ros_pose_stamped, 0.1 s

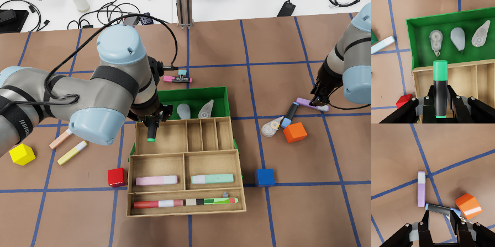R 561 -404 118, -1 -3 -100, -94 33 0, 40. L 467 94 176, -1 0 -100, -6 -100 0, 25. Camera 183 -30 793, 41 4 -91, -1 -100 -5
right_pose: {position: {x: 0.5614, y: -0.4044, z: 0.1182}, orientation: {x: 0.578, y: -0.816, z: 0.009, w: 0.010}}
right_gripper: {position: 0.0396}
left_pose: {position: {x: 0.4674, y: 0.0943, z: 0.1759}, orientation: {x: -1.000, y: 0.030, z: 0.003, w: 0.001}}
left_gripper: {position: 0.0248}

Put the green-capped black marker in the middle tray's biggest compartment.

right_pose: {position: {x: 0.5955, y: -0.4504, z: 0.0943}, orientation: {x: 0.556, y: -0.831, z: 0.002, w: -0.001}}
right_gripper: {position: 0.0398}
left_pose: {position: {x: 0.4534, y: 0.0369, z: 0.1690}, orientation: {x: -1.000, y: -0.018, z: 0.003, w: 0.000}}
left_gripper: {position: 0.0000}
